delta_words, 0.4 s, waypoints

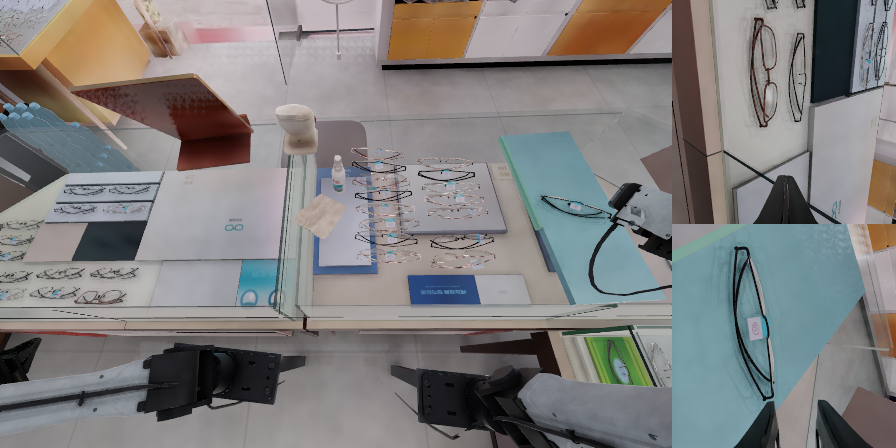R 500 428 224, 7 69 72, 36 -69 63, 20. L -677 596 19, -16 70 69, -1 -71 71, 0. Camera 767, -4 90 44, 100 4 0

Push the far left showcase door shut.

R left 3 up 11 near 2 tipaway 1 tipright 1 open 1 L left 2 down 7 away 2 tipaway 1 cw 1 open 1
